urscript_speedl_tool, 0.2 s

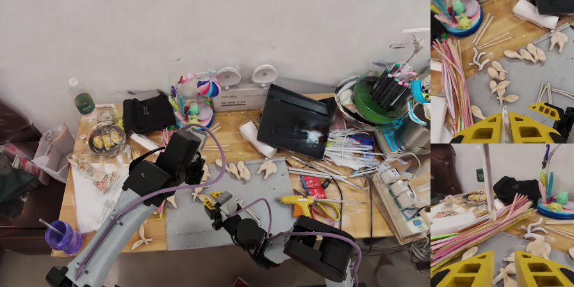R -16 935 344, -64 5 76, 76 2 64, 16. L -60 756 378, 22 78 59, 93 1 -36, 5. Camera 1061, 0 87 50, 100 0 0

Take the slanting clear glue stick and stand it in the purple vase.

speedl(in_tool([0.011, 0.068, -0.009, -0.49, -0.14, 0.49]), a=5) # right
rq_move(212) # right
speedl(in_tool([-0.038, -0.076, -0.047, 0.21, -0.02, -0.28]), a=5) # left
rq_move(255) # left
